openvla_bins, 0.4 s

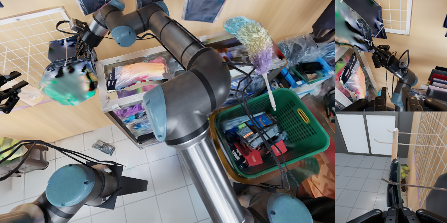R -402 -230 768, -70 54 47, -40 -84 38, 3. L -446 -96 521, 50 -64 58, -4 -69 -72, 29. Camera 757, -4 -39 -92

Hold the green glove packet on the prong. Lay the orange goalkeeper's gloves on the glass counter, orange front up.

128 129 131 128 128 128 0 128 128 128 128 128 128 84
